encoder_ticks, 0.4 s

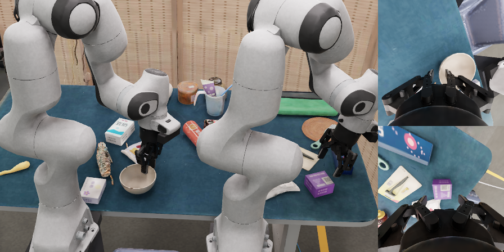R joints -14 7 -32 -145 13 133 -35, 273 -517 94, -13 28 -95, -92 -40 1, 85. L joints -9 3 -27 -161 -1 152 35, 252 54 54, -18 9 -98, -89 42 20, 34. Camera -871 -207 1088, 79 9 -61, 11 -99 0
1888,2127,1682,398,2194,3562,1645,85,1943,2079,1739,214,2032,3780,2445,34

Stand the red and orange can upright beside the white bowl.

1889,2130,1682,398,2194,3564,1645,85,1938,1988,1729,232,1961,3678,2496,34
